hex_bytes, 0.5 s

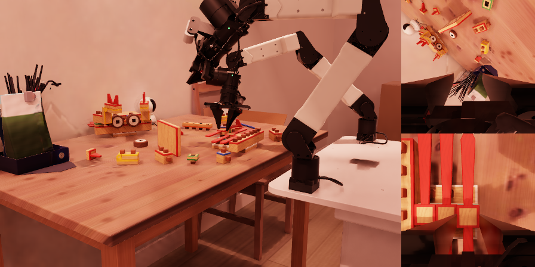R 79 266 1344, -17 94 -30, -86 1 51, 30. L -21 63 1021, -55 64 53, -12 57 -81, 47. Camera 334, 0 21 98, 100 0 0

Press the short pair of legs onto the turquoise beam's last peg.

7F37F88347FA8037FFC8E800800800800800800746
